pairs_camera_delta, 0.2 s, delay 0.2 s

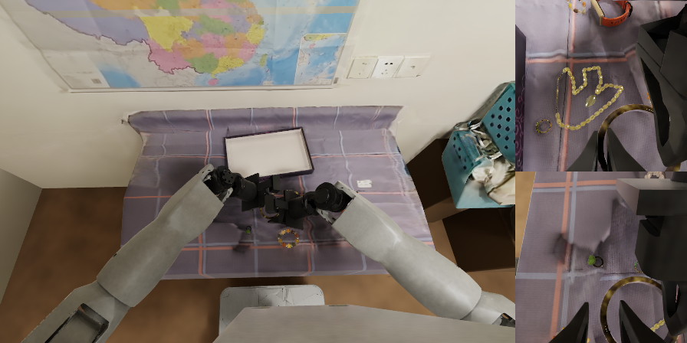R 41 136 762, -67 34 66, -3 -90 43, 25. L 38 87 791, 67 31 67, 2 90 -43, 7. Base. Head 0 65. Camera 859, 0 -43 -90

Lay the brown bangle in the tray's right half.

R: position x=-2 y=+1 z=+5 rotation rx=+0.0 ry=+0.3 rz=+0.2 grip=-25 | L: position x=+1 y=-1 z=-1 rotation rx=+0.1 ry=+0.0 rz=-0.2 grip=-6 | base forward=+0 left=+0 turn_left=+0.0
